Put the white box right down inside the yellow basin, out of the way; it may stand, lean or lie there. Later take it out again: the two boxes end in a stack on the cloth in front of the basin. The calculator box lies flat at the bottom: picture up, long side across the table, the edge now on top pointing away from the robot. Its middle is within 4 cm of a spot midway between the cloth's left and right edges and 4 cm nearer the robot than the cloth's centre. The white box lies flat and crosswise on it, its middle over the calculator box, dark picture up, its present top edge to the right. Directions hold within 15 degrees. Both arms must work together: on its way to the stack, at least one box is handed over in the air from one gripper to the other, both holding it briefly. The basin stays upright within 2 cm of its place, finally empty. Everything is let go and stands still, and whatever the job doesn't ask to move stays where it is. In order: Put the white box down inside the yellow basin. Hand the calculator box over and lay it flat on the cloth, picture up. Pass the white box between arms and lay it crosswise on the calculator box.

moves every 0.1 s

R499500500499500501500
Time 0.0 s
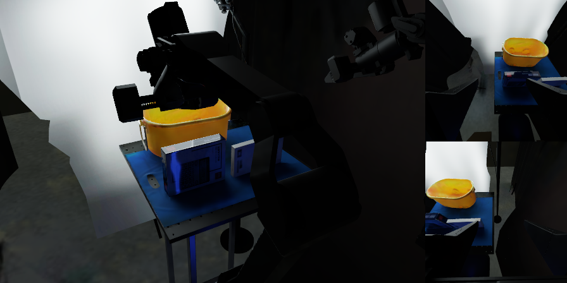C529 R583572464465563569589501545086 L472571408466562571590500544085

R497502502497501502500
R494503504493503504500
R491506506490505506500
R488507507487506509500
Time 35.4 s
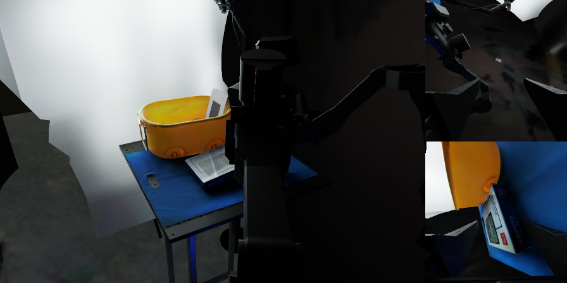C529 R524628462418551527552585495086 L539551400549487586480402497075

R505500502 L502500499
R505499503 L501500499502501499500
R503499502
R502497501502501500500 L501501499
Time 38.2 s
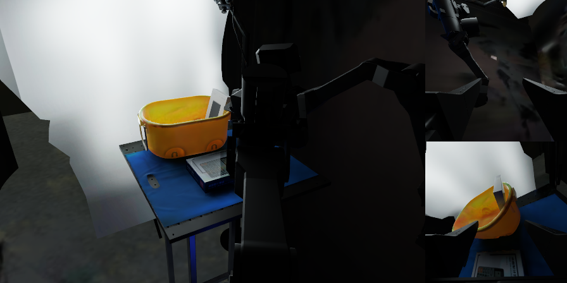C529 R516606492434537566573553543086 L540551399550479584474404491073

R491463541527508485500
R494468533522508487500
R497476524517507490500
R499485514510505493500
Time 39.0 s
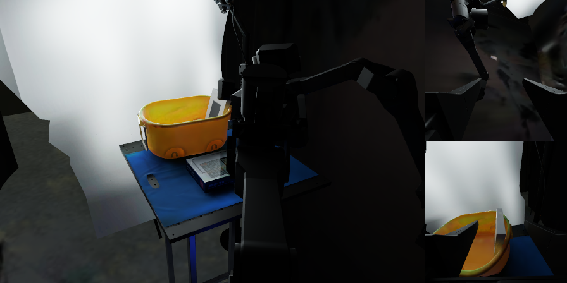C529 R514594505448525581585523548086 L540551399550479584474404491073

hold
R498504502500500500492 L502502497506503495500
R495507504500500499492 L504503493513505491500
R494509505500500499491 L503504491513505490500
R493509505500501500495 L502503492511504491500
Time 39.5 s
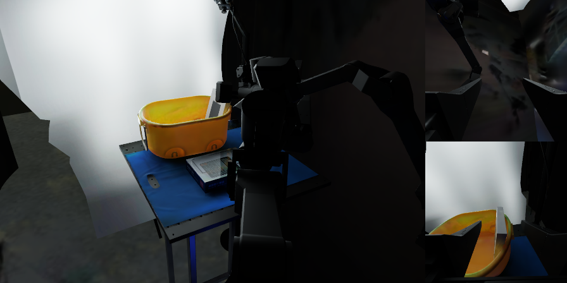C529 R512597506448526581585523548070 L542552397551461577463409479073

R493509505500501500488 L501503494508503493500
R493509505 L500502494507503494500
R494508505500500499488 L499502494506502496500
R493508505 L499502495504502497500
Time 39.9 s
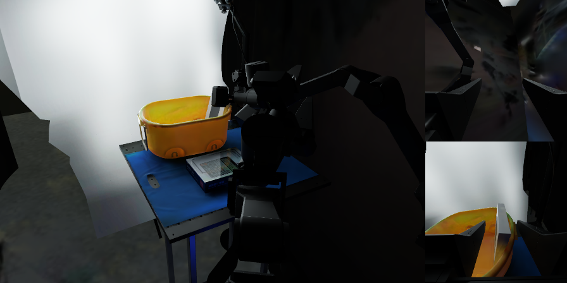C529 R509601508448526581585522547054 L541552394550450571455415472073

R494507505499500500487 L500501496503502497500
R495507504 L500502497503502497500
R497504503500500500460 L499502497503501498500
R498503502500501499460 L499501497503501498500
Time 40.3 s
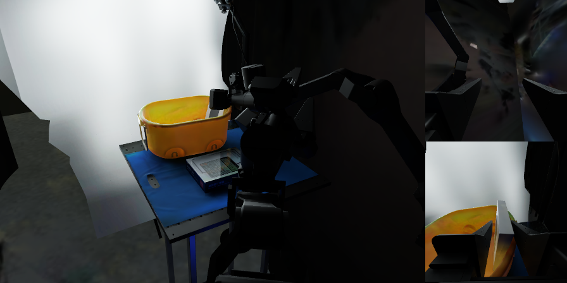C529 R508604509448527581586522547024 L541552393550445567452418469073

R499501501500500500468 L500501498
R499499500500500500485 L499501497501501498500
R499500500500500500487 L499501497502501498500
R500500500500500500487 L499501497502501498500
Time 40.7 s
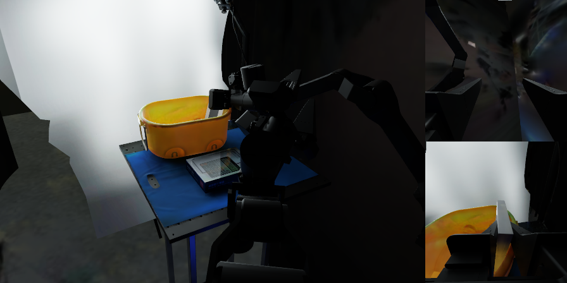C529 R507604509449527581586522547014 L541552392550442565449420468073

R500500500500500500487 L500501498502501499500
L499501498502500499500
R499493500
R499487500500500501490
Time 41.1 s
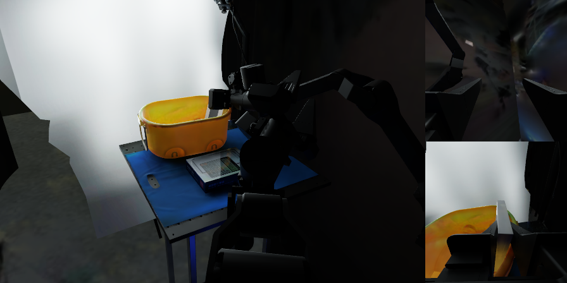C529 R507604510449528581586522547013 L541552391550440563449421466073

R498484500
R498484500501500502490
R499482500
R498482499501501503490
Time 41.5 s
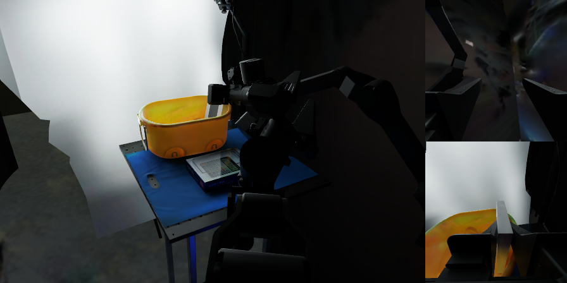C529 R507599510449527581586522547013 L541553391550440563449421466073

R498480499
R499481499
R500482499500500502490
R499482499
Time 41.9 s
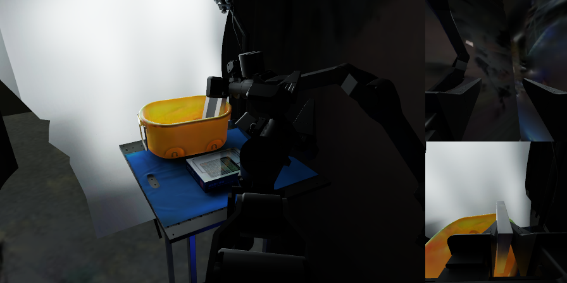C529 R506594509449527582586524546013 L541553391549440563449421466073

R499480498
R500482499501500502490
R500482499
R500482498500500502490
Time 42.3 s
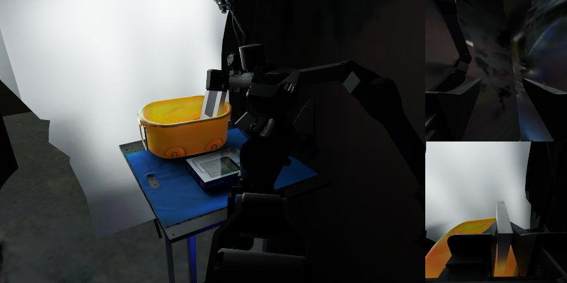C529 R506589509448526582585525546013 L541553391549440563449421466073

R500481498
R500482498501500503490
R500484498
R500486498
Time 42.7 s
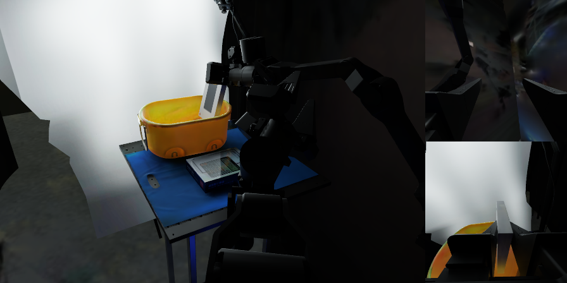C529 R505584509448525582585527546013 L541553391549440563449421466073

R500486498
R500487498500500502490
R500487498
R501487499
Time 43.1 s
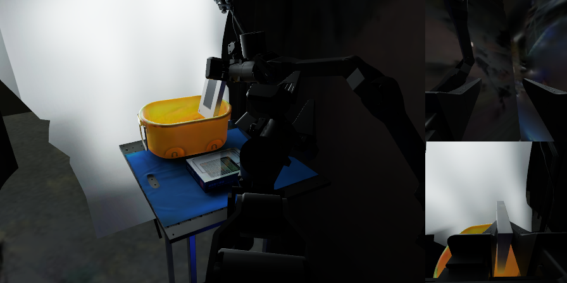C529 R505580508448525581585528546013 L541553391549440563449421466073

R501489499
R501490498
R501491498
R500491498501500502490
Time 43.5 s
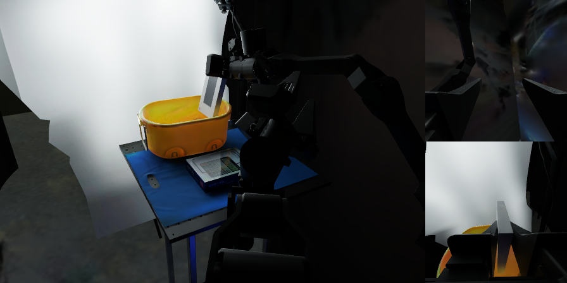C529 R505578508448525581584528546013 L541553391549440563449421466073

R501490499
R500491499
R500490499
R501491499
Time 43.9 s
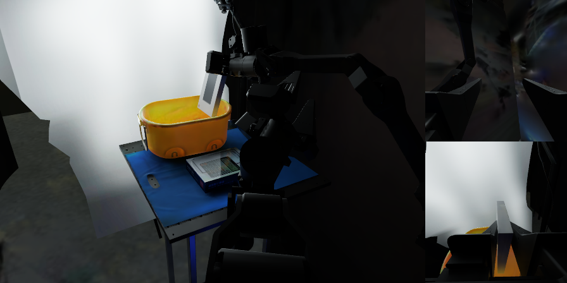C529 R505576508447524582584528546013 L541553391549440563449421466073

R501492499
R501492499
R501491498
R501490498501501502490
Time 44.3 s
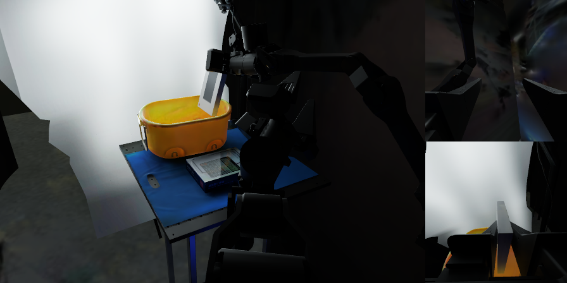C529 R506575507448524582584528546013 L541553391549440563449421466073

R500491498
R501493499
R500494500
R500496500
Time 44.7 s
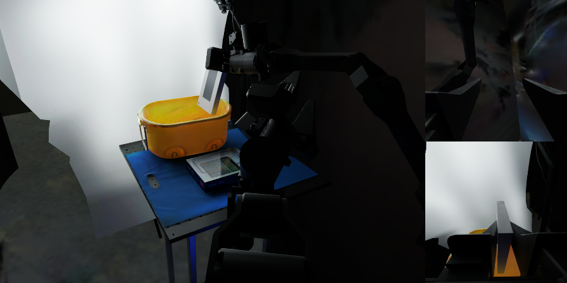C529 R505573507448523582584529545013 L541553391549440563449421466073

R500495499
R501495499
R501496500
R500498500
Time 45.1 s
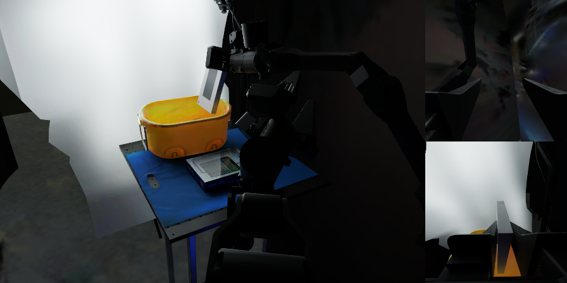C529 R506572507448523582584529545013 L541553391549440563449421466073

hold
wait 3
R501498498499499500490
R504488492498498501490
R509476484496496503490
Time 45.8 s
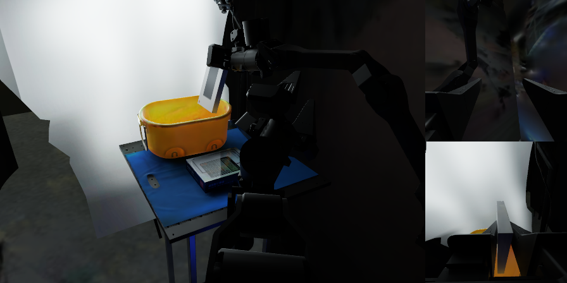C529 R507570505447524581583531546013 L541553391549440563449421466073

R516463475494495505490
R522457466492493505490
R528453456490492506490
R535451448488491507490
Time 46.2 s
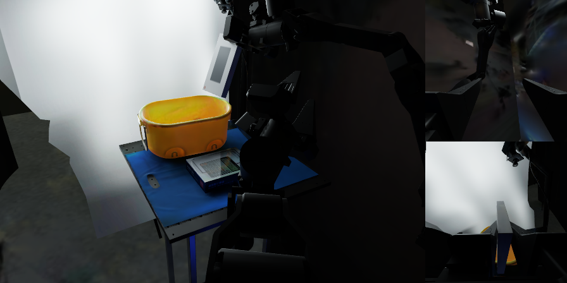C529 R516551491438529573576543548013 L541553391549440563449421466073

R541453440487491507490
R546457433486490507490
R550462427485490506490
R553469424484491506490
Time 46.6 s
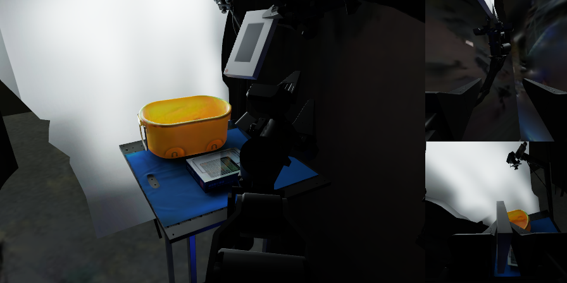C529 R535533464426535558565560547013 L541553391549440563449421466073

R553476424484492506490
R552483426485493506490
R549490431486493505490
R543495438488494503490
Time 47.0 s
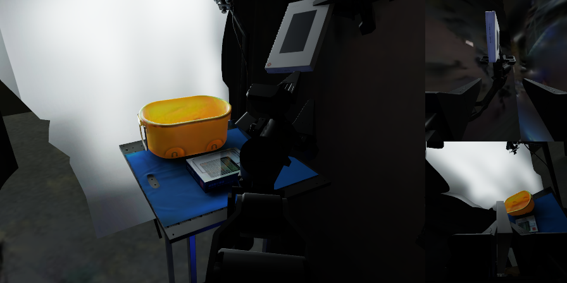C529 R555524435419538544555574539013 L541553391549440563449421466073

R535499449490495503490
R526501462492496502490
R515502478495498501490
R505502491
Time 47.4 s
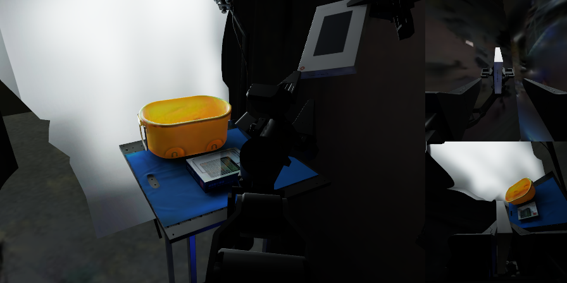C529 R565524421416540537552578534012 L541553391549440563449421466073

R501501498
hold
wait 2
R497503497 L504499505
R495506494 L508498509499500499500
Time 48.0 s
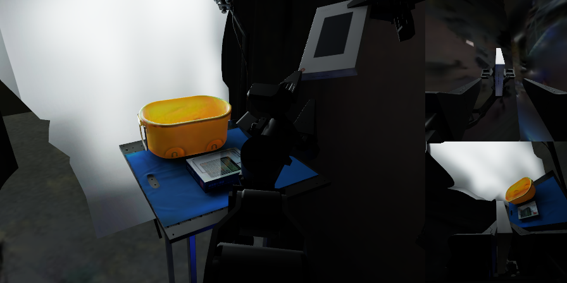C529 R564525420416540536552578534012 L542553392550441563448421467073

R494507492 L508494510500499499475
R494506492 L507492509500499499475
R494507493499500501490 L506492508500499499487
R494507493 L505493507500500500508
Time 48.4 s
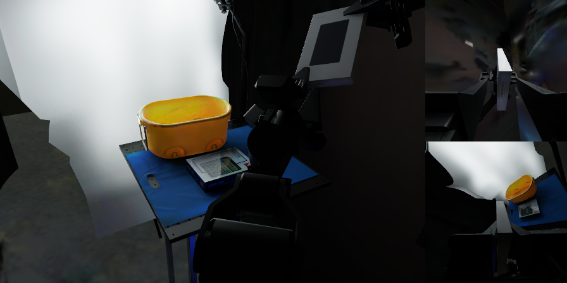C529 R561527416416540536552579534012 L545550396548440564447422467050

R496504496 L503495504500500500460
R498501498 L502496502500500500460
L501498501500500500467
L501499501500500500485
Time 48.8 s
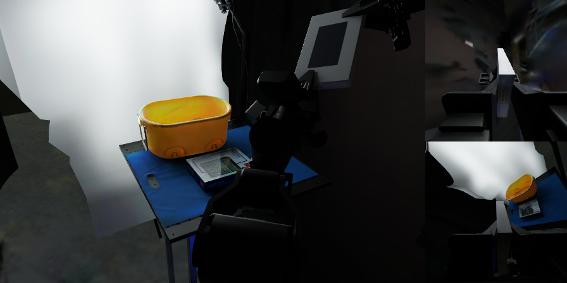C529 R561528416416539537551579534012 L546549397548441564448422467013

L500500500500500500487
L500499499500500500488
L500499500500500500488
hold
R500500500500500500532
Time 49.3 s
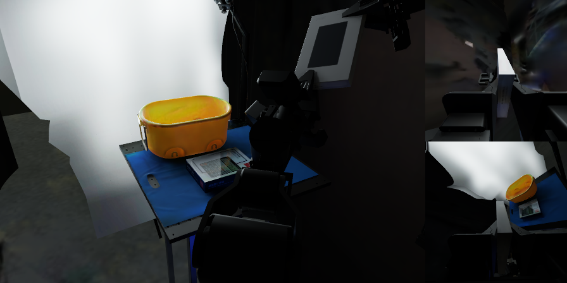C529 R561528416416539537551579534014 L545549397548441565448422467012

R500500500500500500532
R500500500500500500528
R500501500500501500506
L500499499
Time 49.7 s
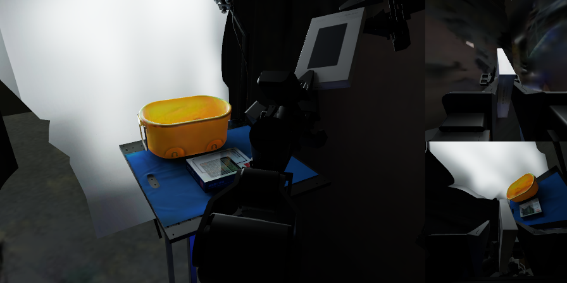C529 R561528415415539537551579534043 L546550397548441565448421468013

L500499499
hold
hold
R504498499500500500514
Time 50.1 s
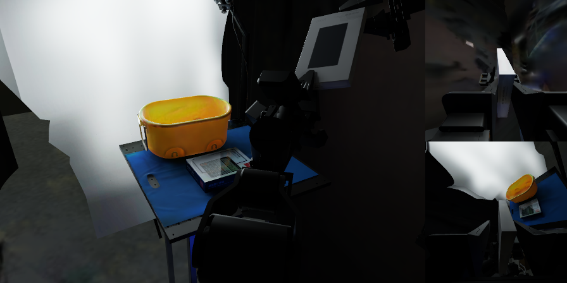C529 R561528416416539537551579533046 L546549397548441565448421468013

R507497497500500500514
R508496496500500500507
R508496496
R507497497
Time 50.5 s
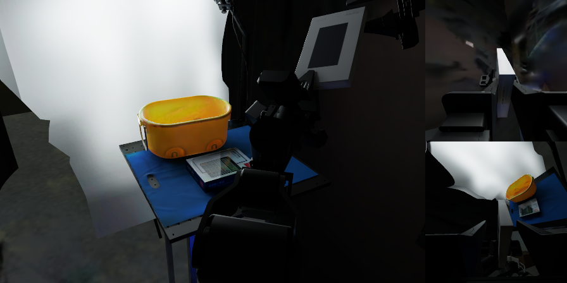C529 R564526414416539537551579533056 L546549397548441565448421467013

R506497497
R505498498
R505498498500500500513
R504498498500500500514
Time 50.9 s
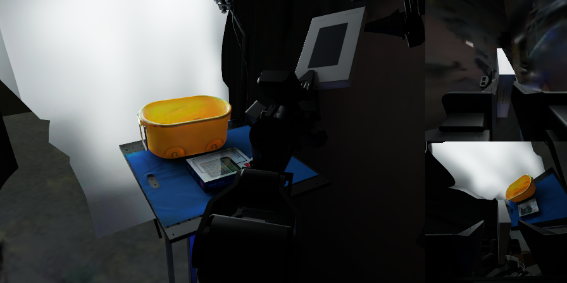C529 R566525414416539537551579533068 L546549397548441565448421467013

R504498498500500500507
R504498498
R504498498
R504498498
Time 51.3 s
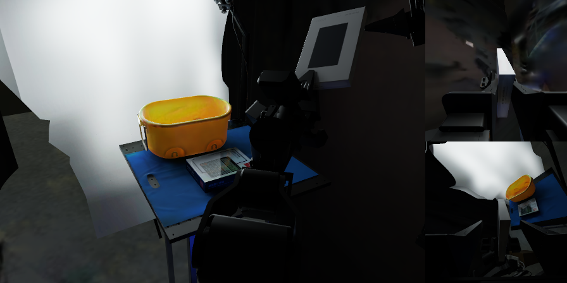C529 R568524413416539537551579533069 L546549397548441565448421467013

R504498499
R504499498
R504498498
R504498498
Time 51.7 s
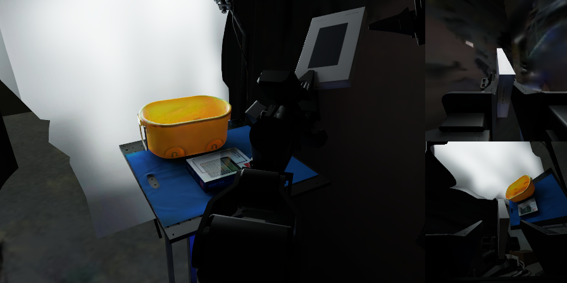C529 R569524412416539537551580533069 L546549397548441565448421467013

R504498498
R504499498
R503499499
hold
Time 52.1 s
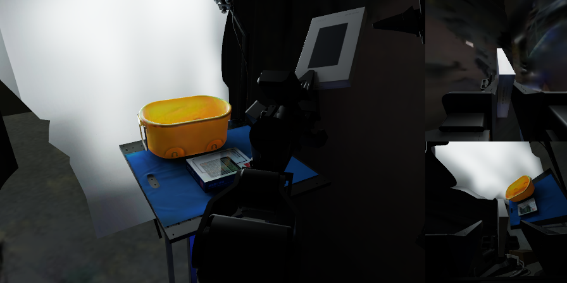C529 R571523412416538537551580533069 L546549397548441565448421467013

hold
hold
hold
L498503507498498500490
L493513524493493500490
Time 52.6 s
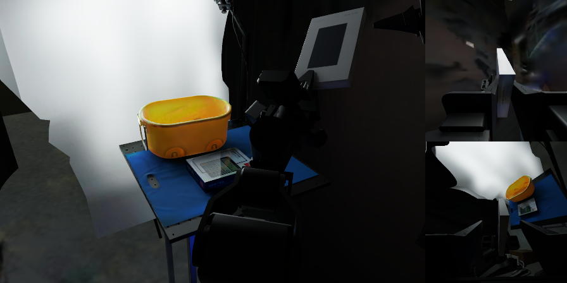C529 R571523412415538537551580533069 L545550399547442567448421468013

L486527545486486501490
L477544562478479502490
L470561570473473504490
L462576569470470507490
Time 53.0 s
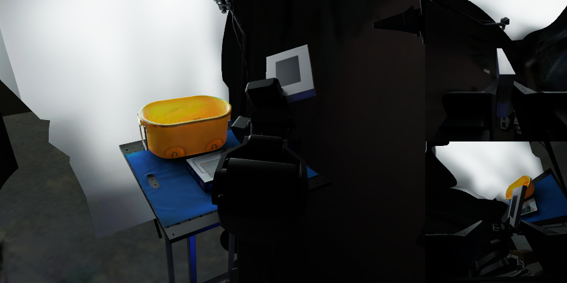C529 R571523412415538537551580533069 L535570423524470592461410481013

L456586560469469511490
L453589547468471513490
L455586532470474514490
L459575518474478513490
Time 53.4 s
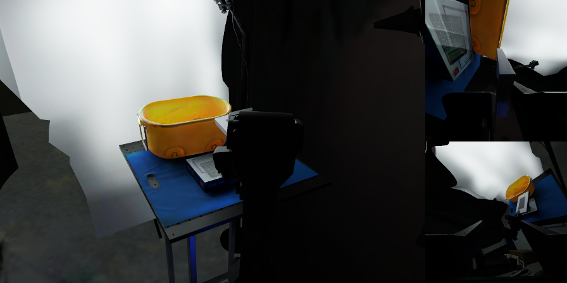C529 R571523412415538537551580533069 L517606439488513598481402511013

L467558508480483511490
L480534503488490507490
L493513501495496503490
L499502501
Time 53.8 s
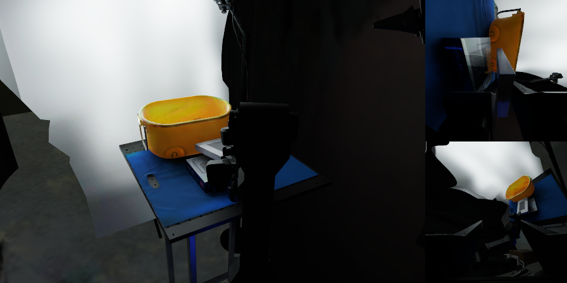C529 R571523412415538537551580533069 L510618441474526593488404523013

hold
hold
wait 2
L500504500
L500507500
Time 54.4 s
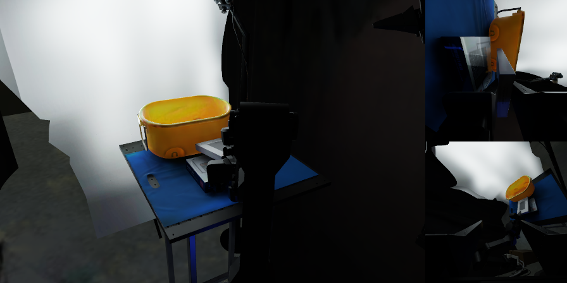C529 R571523412415538537551580533069 L510618441474526593488403523013

L499510501
L499510501
L500510501499499500490
L500510500
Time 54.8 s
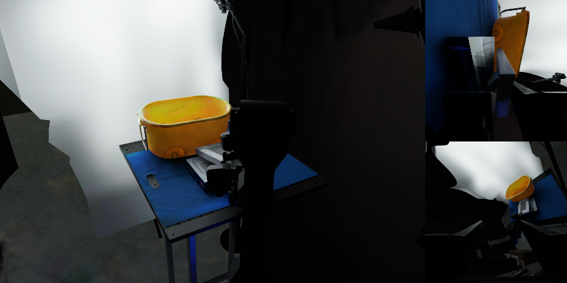C529 R571523412415538537551580533069 L510622441474526593488404524013

L500507500500499500540
L500502500500500500540
L500500500500500500540
L500502500499500500540
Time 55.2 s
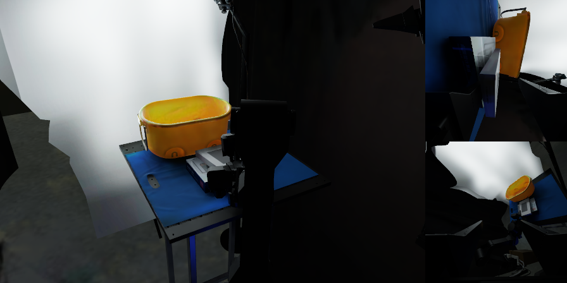C529 R571523412415538537551580533069 L510623441473525593488403523064

L501501500499500500527
L500501499500500500517
hold
hold
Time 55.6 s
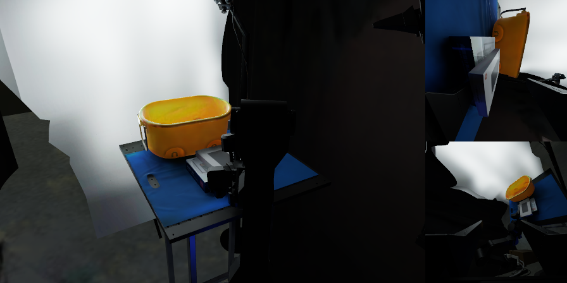C529 R571523412415538537551580533069 L510623441473525593488403523086

hold
L503505497495501500500
L505508494491501500500
L507507491492501500500
